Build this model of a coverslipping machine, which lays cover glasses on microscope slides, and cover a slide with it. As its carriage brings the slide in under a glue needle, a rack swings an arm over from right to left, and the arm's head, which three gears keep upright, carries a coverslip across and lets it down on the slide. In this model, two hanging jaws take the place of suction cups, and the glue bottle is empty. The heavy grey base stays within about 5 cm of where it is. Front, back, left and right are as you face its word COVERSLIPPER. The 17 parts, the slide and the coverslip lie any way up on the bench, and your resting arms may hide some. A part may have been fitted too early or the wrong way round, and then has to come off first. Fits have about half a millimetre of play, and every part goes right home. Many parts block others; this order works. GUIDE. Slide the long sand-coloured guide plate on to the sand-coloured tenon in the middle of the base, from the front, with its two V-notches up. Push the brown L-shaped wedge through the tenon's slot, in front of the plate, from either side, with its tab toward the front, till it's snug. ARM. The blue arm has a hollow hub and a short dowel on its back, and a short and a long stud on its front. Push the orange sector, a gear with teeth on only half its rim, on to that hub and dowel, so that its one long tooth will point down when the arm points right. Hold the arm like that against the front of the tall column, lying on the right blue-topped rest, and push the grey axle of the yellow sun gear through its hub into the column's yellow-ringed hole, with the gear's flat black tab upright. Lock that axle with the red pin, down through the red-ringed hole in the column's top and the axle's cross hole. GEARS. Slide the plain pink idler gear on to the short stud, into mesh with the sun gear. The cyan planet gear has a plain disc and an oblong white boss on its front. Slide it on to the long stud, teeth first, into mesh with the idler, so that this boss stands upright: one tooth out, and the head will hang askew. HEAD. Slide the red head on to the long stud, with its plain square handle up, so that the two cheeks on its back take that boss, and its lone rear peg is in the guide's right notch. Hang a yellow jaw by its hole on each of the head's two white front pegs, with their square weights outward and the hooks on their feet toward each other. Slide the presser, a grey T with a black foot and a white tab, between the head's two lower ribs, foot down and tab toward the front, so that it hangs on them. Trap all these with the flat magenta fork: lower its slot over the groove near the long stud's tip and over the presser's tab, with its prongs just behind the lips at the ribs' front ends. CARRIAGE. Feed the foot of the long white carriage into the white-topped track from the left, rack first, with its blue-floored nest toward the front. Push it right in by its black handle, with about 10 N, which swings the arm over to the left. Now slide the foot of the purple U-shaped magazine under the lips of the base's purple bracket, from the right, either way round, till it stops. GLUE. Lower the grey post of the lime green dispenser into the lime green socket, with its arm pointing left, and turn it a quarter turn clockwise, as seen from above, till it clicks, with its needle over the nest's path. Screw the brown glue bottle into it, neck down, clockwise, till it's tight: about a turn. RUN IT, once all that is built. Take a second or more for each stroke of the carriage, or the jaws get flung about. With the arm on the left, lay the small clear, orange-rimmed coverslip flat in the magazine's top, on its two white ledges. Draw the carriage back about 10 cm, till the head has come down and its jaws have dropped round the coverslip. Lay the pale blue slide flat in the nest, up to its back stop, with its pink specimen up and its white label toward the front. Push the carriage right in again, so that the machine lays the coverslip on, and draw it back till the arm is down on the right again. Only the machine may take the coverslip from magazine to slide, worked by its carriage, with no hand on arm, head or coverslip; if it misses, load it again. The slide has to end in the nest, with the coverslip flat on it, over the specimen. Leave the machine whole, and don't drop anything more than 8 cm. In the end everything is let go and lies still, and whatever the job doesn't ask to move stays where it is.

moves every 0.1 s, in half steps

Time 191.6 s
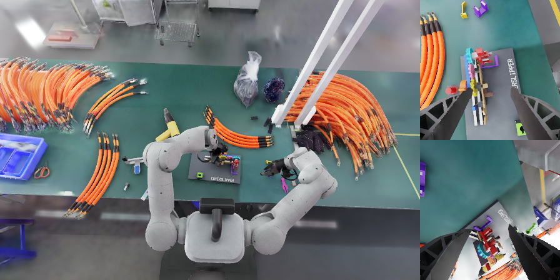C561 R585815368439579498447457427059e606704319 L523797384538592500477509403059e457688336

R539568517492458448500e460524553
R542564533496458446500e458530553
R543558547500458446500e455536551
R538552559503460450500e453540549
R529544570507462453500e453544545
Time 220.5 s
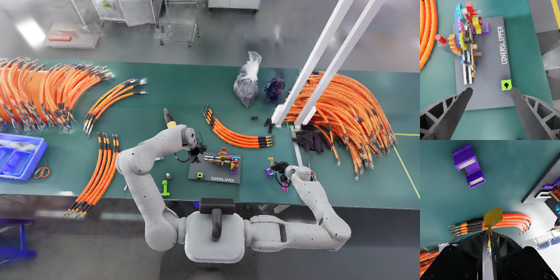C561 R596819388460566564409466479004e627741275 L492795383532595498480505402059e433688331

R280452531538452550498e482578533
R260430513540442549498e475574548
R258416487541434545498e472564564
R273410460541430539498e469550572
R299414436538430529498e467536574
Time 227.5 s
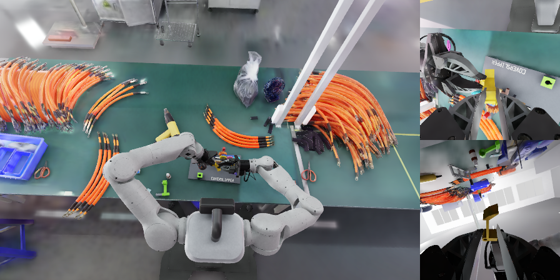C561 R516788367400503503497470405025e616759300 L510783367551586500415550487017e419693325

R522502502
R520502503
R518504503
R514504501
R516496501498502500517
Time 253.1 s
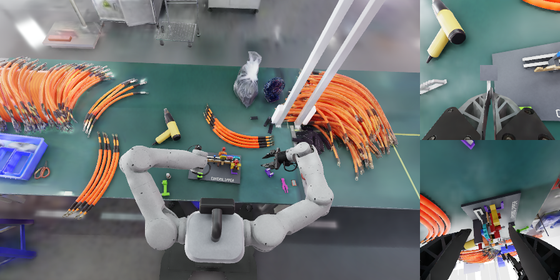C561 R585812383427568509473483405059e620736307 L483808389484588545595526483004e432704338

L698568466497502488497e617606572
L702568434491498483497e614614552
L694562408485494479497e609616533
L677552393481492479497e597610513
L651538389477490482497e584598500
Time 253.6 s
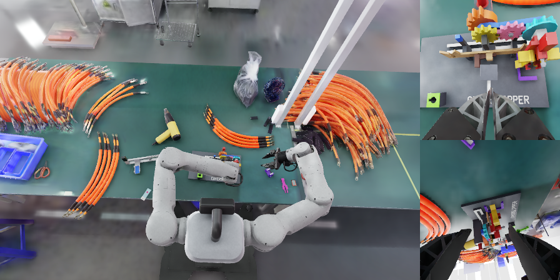C561 R585812384427568509473483405059e620736307 L529821372495593537599510488004e458730349

L621526397477490484497e570580491
L587518418481490487497e549560489
L551510448487494493497e530536492
L522506476494498496497e512516495
L506502494
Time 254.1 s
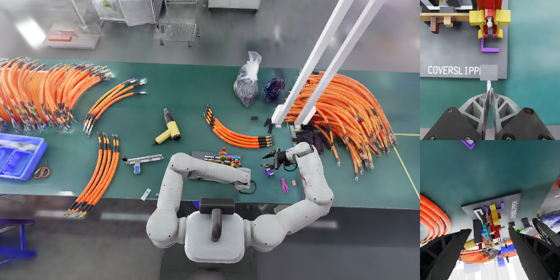C561 R585812384427568509473483405059e620736307 L544824358500596526600502492004e468741347

hold
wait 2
L505516516e504508498
L510548551e512524493
L505576574e517534489
L496568558e515530491
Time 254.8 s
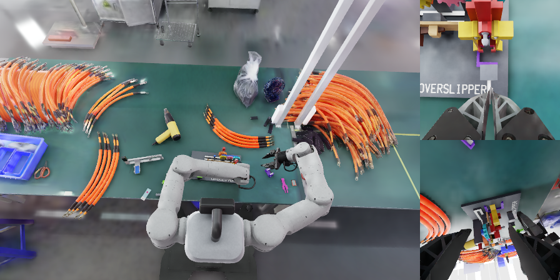C561 R585812384427568509473483405059e620736307 L546834368501596526600501493004e470745346

L496532524e508516495
L500508504
hold
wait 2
L502498504
L503498510
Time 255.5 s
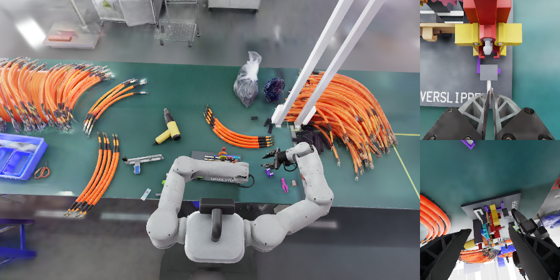C561 R585812384427568509473483405059e620736307 L545836371500597526600502493004e471747346

L501496512
L501496508
L502498504
Le502488502
Le500488504
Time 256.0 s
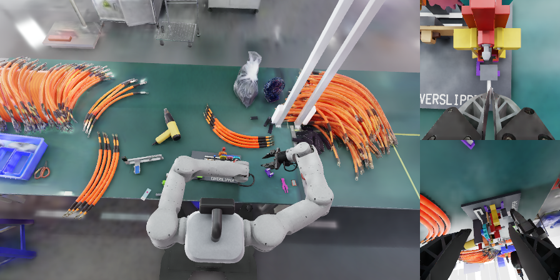C561 R585812384427568509473483405059e620736307 L546836372501597526600501493004e471746346

L498496504
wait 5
L498500502
L498500504
L500500506
L500500506
L500500506
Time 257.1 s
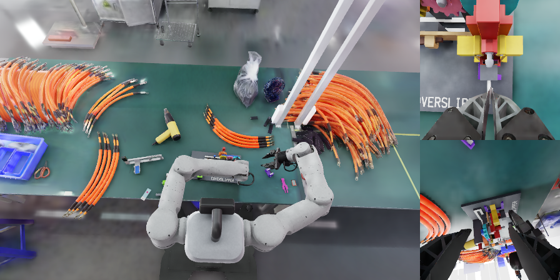C561 R585812384427568509473483405059e620736307 L545836373500597526600502493004e471745346

L502500506
L503500508
L502500504
hold
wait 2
L503500508
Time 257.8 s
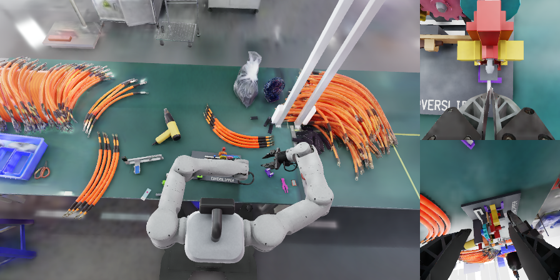C561 R585812384427568509473483405059e620736307 L545836375500597526600502493004e472745346

L503500516
L501498518
L503498516
L503498512
L501500510
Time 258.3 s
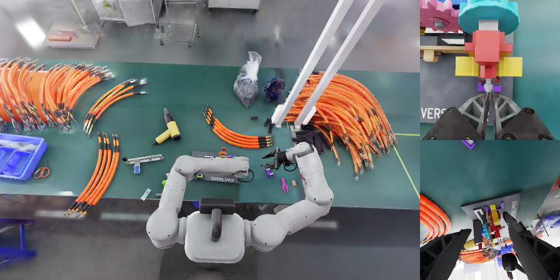C561 R585812384427568509473483405059e620736307 L546836378500597526600502493004e473745346

L501500508
L501500508
L500498506
L500498506
L501498508
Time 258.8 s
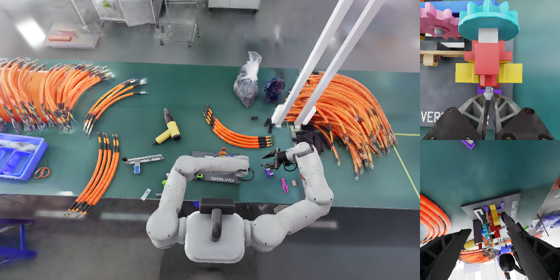C561 R585812384427568509473483405059e620736307 L546836380500597526600502493004e473745346

L501498508
L498498506
L498498504
L498498504
L498498504
L498498504
L498498504
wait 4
L500504500
L502508500
L502510498
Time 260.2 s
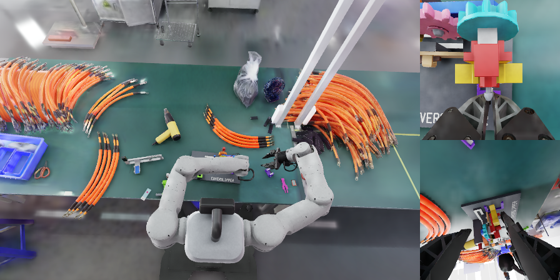C561 R585812384427568509473483405059e620736307 L546836380501597526600501493004e473745345

L502508498
L500506498
L500504498
L500504498
L500504498
L500504498
L500504498
L500504498
L500502498500500500523
L500500500500500500523
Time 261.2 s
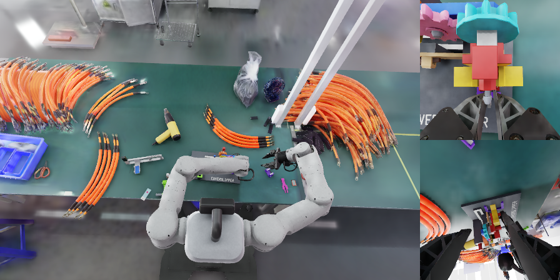C561 R585812384427568509473483405059e620736307 L546836381500596527600501493017e473745345

L502502496498500500515
L502502496
L501486490
L503470484
L503462486
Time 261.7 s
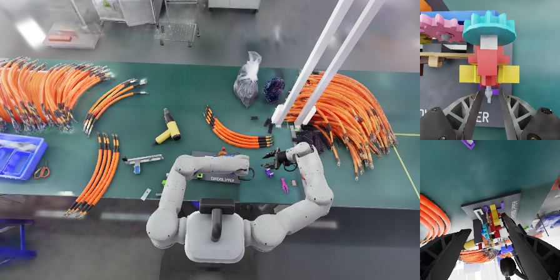C561 R585812384427568509473483405059e620736307 L546833380500596526600502493025e473744346

L503462486
L501466488500502500512
L501468490500502500512
L501468492498500500517
L503468492498500500512
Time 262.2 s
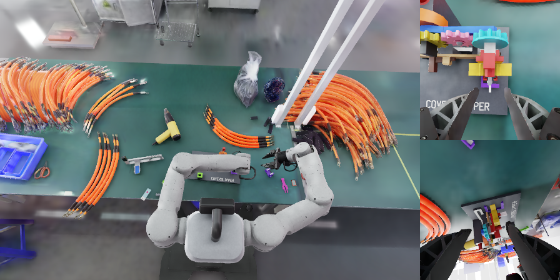C561 R585812384427568509473483405059e620736307 L546824378500596527600502493044e471739347

L503468492500500500517
L501470492500502498512
L502482494498502498506
L500494496
L502502494
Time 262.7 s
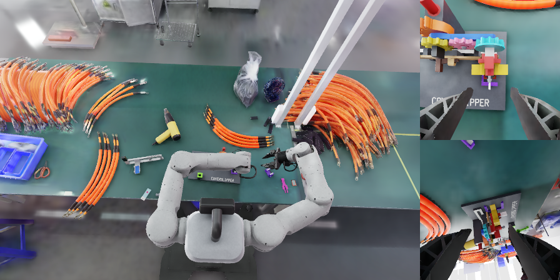C561 R585812384427568509473483405059e620736307 L546819378501596527600501493058e470737348

L502502494
L502502494
L500502494
L502502496
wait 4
L498496504502502500500e498494500
L493484519508506497500e486476505
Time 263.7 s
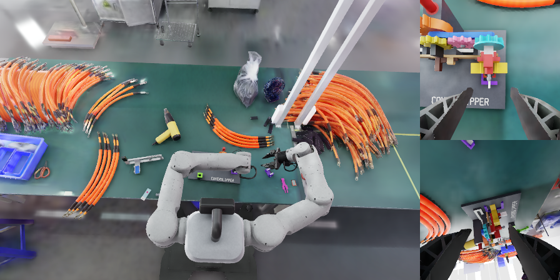C561 R585812384427568509473483405059e620736307 L546819377502596527600501491058e468735348

L487468539516512493500e468450508
L474452554521516490500e452426507
L460438557523520488500e440408502
L449426552521522488500e429392491
L439420540519522489500e422384477
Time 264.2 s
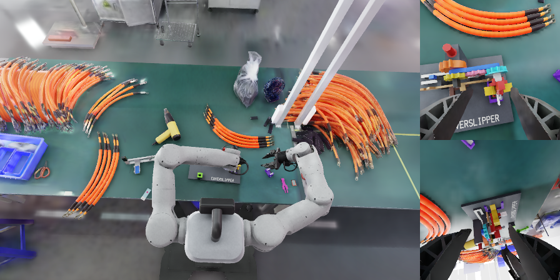C561 R585812384427568509473483405059e620736307 L539806387518590540596492473058e455715347

L429416523515522487500e417380462
L426416501511520485500e412384446
L429416483505518482500e413394432
L439422462500516478500e418408423
L449426451498512478500e424424419
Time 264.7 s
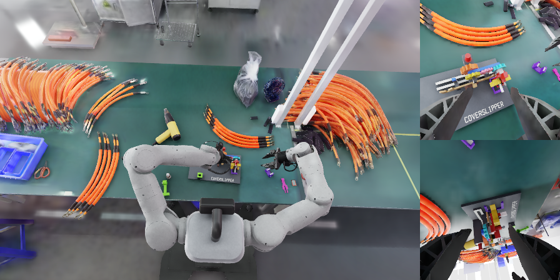C561 R585812384427568509473483405059e620736307 L524788381541583537587477456058e435690333

L462434444496510478500e434442422
L476442446496508478500e445458432
L485456455499506482500e460472447
L492472472499504490500e476484466
L495486492e489494485
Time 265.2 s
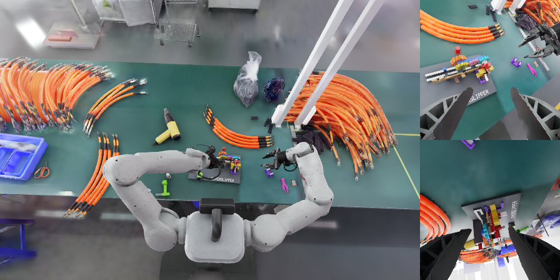C561 R585812384427568509473483405059e620736307 L520778370555578531579464451058e425682320

L500494500
hold
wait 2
R496500504500502500500e498498502
R491504517498510500500e498494506
R486508529494520498500e497490508
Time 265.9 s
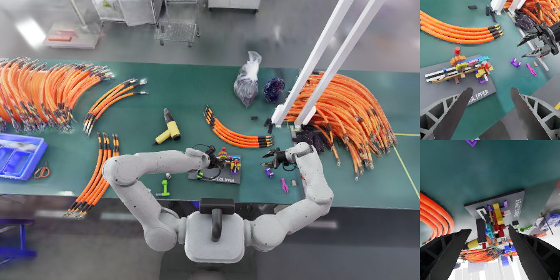C561 R584813386428568512467481408059e620735308 L520777370555578531579464451058e425682320

R489516537490530497500e495484510
R495524540485538493500e495476512
R510538533481544485500e493472515
R529548520477546480500e493466513
R554558500470548474500e493464513
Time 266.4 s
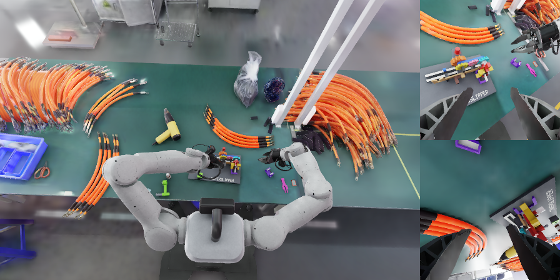C561 R588822395445579526431474433059e618729310 L520777370555578531579463451058e425682320

R577562477468548468500e493462511
R593560451465546464500e494460506
R605550429463542460500e494460502
R608538414465538460500e494460500
R600522411467532464500e494464500
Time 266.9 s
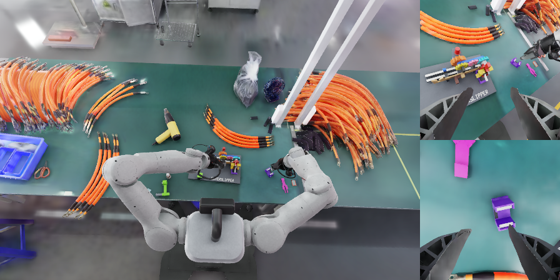C561 R613836379484598513404488474059e617719312 L520777370555578531579463451058e425682320

R586510412470524470500e496472498
R565502431478518477500e496478498
R537500457487510487500e498486498
R513498483494502494500e498494500
R502498496
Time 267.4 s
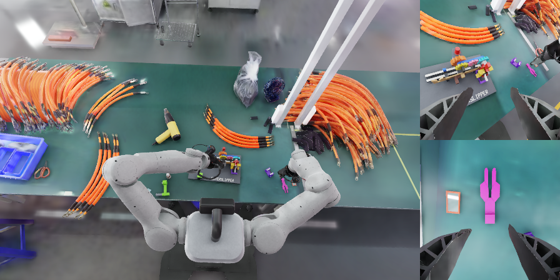C561 R625837367499600500401499486059e616715312 L520777370555578531579463451058e425682320

hold
hold
hold
R500512498500500500480
R500524498500500500480
R500532498500500500489
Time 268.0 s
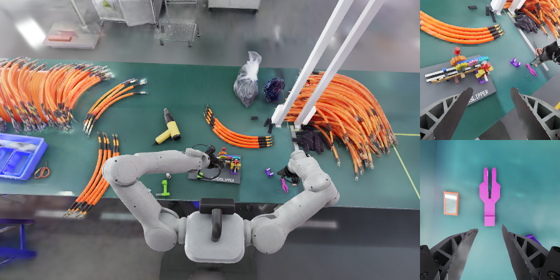C561 R625839367499600499401499486040e616717313 L520777370555578531579463451058e425682320

R500530500
R500530500500500500491
R500530502500500500491
R500522500
R500516500
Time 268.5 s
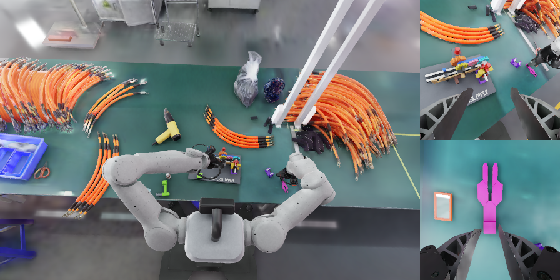C561 R625846367499600499401499486031e614721316 L520777370555578531579463451058e425682320

R500516502
R500514500
R500512500
R500506502e493500509
hold
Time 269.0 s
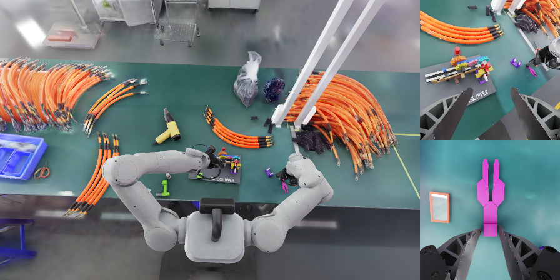C561 R625848367499600499401499486030e613722317 L520777370555578531579463451058e425682320

R498502500500500500470
R498502500502500500470
R498502500500500500484
R498502498500500502484
R500502498500500502484
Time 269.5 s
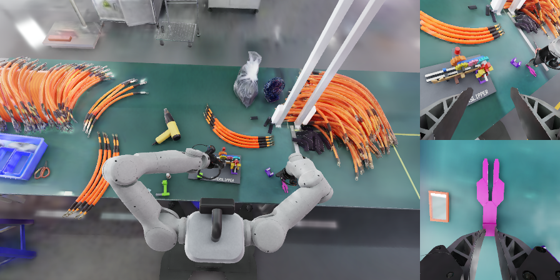C561 R625848367499600500401499486017e613721317 L520777370555578531579463451058e425682320

R500498498
R500494498
R500474498
R502454502
R502444504
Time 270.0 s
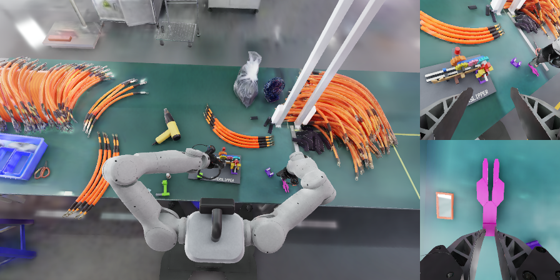C561 R625842367499600499401499486017e614718315 L520777370555578531579463451058e425682320

R500444504
R500466504
R502488502
R502500496
hold
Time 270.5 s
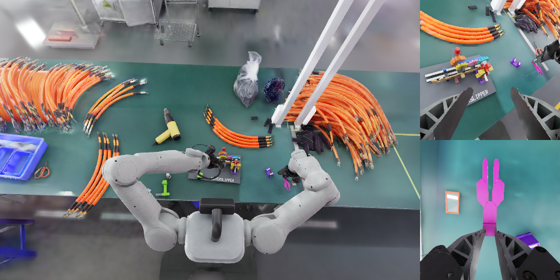C561 R625837367499600500401499486017e615714313 L520777370555578531579463451058e425681320

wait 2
L488508497505502508500e502496496
L457524493512504529500e511482489
L421532493524504550500e525468480
L404524497530506560500e530460474
L408508502530508554500e528464474
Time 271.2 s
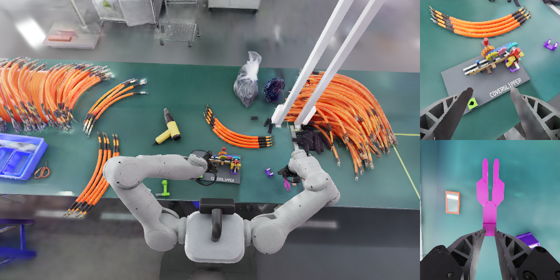C561 R625837367499600500401499486017e615714312 L503783369527586544584502445058e429676317

L438498504523506537500e521476481
L474498502511502515500e509488491
L494500500
hold
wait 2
R500496502e500496498
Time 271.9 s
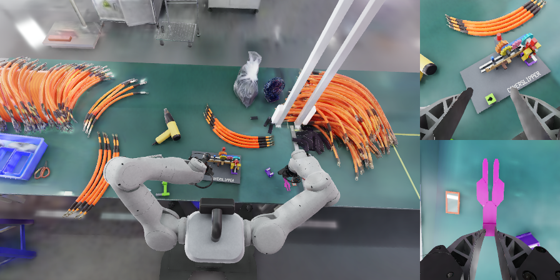C561 R625837367499600499401499486017e615714312 L498782370518585550582516445058e431674314

R502486502502498498490e501490492
R502474504506494496490e505478484
R502464506510490495490e506470476
R501454508512488495490e508464467
R498444506514486493490e511462457
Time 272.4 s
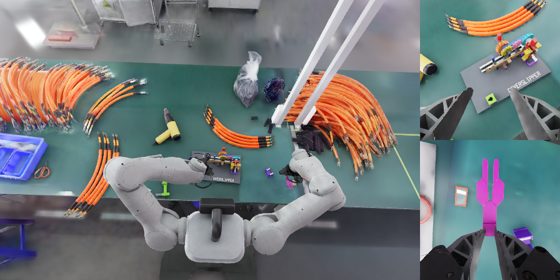C561 R626828368503600506403504478017e617708306 L497782370518585550582516445058e431674314

R491438509516484493490e510460449
R481436509520482495490e512462443
R473436510522480496490e512466437
R463436509522480496490e511474433
R453434511526480496490e511480431
